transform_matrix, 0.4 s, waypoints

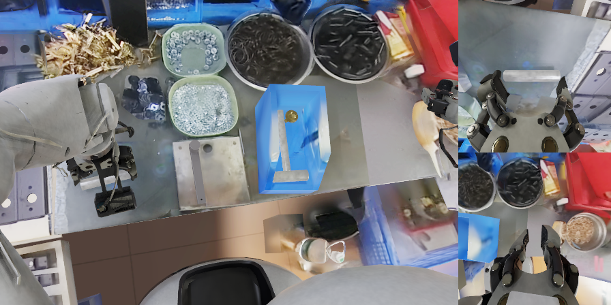R 403 -364 200, 65 -1 -76, -2 -100 0, 25. L 358 276 19, -21 -2 -98, -13 99 1, 102. Camera 177 187 877, 22 -19 -96, -16 -97 16
right matrix: 0.764 -0.019 0.645 0.403 -0.015 -1.000 -0.012 -0.364 0.645 0.000 -0.764 0.200; gripper: 0.025
left matrix: -0.970 -0.128 -0.207 0.358 -0.126 0.992 -0.022 0.276 0.208 0.005 -0.978 0.019; gripper: 0.102

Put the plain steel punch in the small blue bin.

right matrix: 0.764 -0.020 0.645 0.403 -0.015 -1.000 -0.014 -0.364 0.645 0.001 -0.764 0.200; gripper: 0.026
left matrix: -0.930 -0.329 -0.164 0.359 -0.323 0.944 -0.060 0.264 0.175 -0.002 -0.985 0.111; gripper: 0.062
